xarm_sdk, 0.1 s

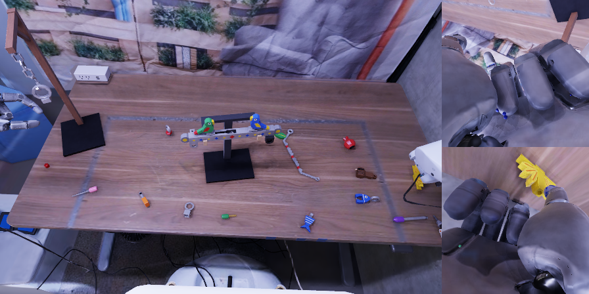R 547 -637 82, 25 -1 -97, 12 99 2, 36, tips -51 -141 240, -48 -187 240, -19 -135 143, 4 -133 146, 21 -137 140. L 482 509 332, 14 -69 -71, 94 31 -11, 31, tips -81 147 216, -82 188 217, -35 141 113, -14 141 110, 7 145 107. Camera 30 10 881, 58 4 -81, 6 -100 0
right.set_servo_cartesian([546.5, -637.1, 82.5, 178.5, 14.6, 173.0])
right.set_gripper_position(327)
right.move_thumb(-51.4, -141.5, 240.3)
right.move_index(-48.0, -186.5, 240.2)
right.move_middle(-18.8, -135.2, 143.4)
right.move_ring(4.3, -132.6, 146.2)
right.move_little(21.2, -136.8, 139.7)
left.set_servo_cartesian([482.1, 508.7, 331.7, -171.1, 44.4, 114.4])
left.set_gripper_position(276)
left.move_thumb(-80.6, 146.6, 216.2)
left.move_index(-81.6, 187.8, 217.2)
left.move_middle(-35.0, 141.5, 113.4)
left.move_ring(-13.6, 141.3, 109.5)
left.move_little(7.1, 145.1, 107.2)

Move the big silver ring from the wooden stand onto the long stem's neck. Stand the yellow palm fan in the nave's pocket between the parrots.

right.set_servo_cartesian([546.4, -637.3, 82.4, 178.6, 14.6, 173.0])
right.set_gripper_position(316)
right.move_thumb(-51.4, -141.4, 240.3)
right.move_index(-48.0, -186.4, 240.1)
left.set_servo_cartesian([503.4, 524.5, 342.5, -172.4, 42.3, 114.3])
left.set_gripper_position(270)
left.move_little(7.1, 145.2, 107.1)
